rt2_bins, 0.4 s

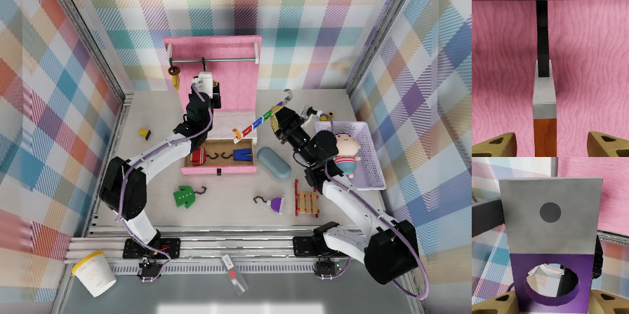R 330 -117 365, 76 62 19, 25 -1 -97, 36. L 489 98 334, 100 -1 -2, -1 -100 0, 39. Camera -161 1 954, 50 0 -87, -1 -100 -1

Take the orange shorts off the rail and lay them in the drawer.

0 128 128 128 128 128 128 255 128 128 127 128 128 128 150
